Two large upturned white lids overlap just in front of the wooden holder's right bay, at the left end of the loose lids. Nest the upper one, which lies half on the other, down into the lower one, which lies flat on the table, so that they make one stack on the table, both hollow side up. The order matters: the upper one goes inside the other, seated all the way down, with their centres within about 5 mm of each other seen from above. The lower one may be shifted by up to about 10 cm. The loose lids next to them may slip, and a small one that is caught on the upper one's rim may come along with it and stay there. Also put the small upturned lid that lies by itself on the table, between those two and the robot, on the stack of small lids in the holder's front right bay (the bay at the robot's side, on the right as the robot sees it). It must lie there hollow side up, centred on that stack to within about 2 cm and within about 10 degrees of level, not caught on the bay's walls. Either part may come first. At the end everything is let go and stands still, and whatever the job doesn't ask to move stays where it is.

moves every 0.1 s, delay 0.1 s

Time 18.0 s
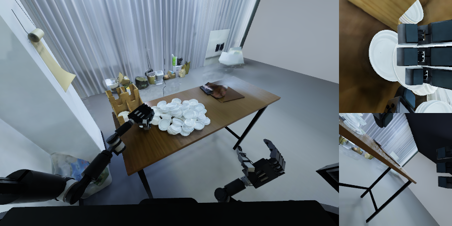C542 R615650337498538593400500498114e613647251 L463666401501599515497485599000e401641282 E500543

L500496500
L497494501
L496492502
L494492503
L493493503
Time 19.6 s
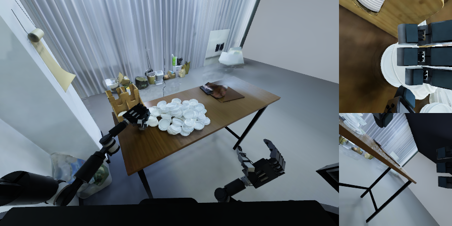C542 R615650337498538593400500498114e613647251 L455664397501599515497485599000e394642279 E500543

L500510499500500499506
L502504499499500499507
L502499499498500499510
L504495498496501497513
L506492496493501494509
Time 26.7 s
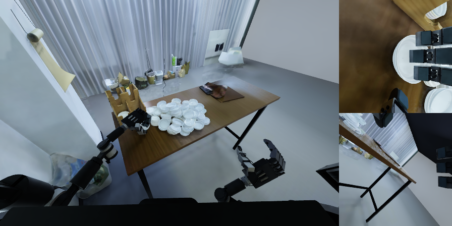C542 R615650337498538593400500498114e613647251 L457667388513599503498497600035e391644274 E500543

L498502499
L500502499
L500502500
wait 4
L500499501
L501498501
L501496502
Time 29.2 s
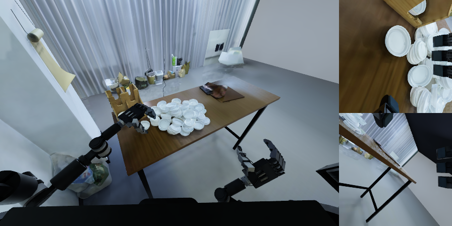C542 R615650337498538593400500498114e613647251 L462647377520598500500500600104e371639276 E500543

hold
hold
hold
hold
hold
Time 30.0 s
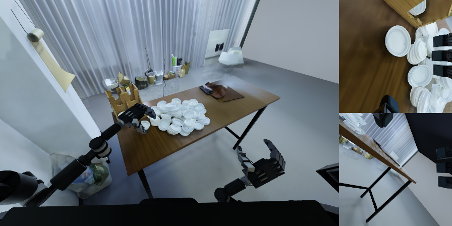C542 R615650337498538593400500498114e613647251 L462647377520598500500500600104e371639276 E500543

done
